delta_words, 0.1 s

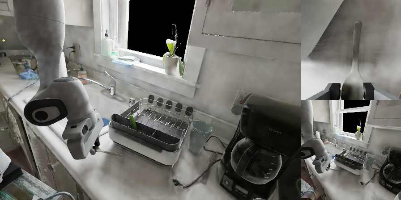R -167 441 441, 29 96 -2, -3 -1 -100, 28. Camera 496, 5 43 90, 99 -12 0

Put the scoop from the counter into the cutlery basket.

R left 5 up 33 near 26 ccw 8 tipleft 10 close 4
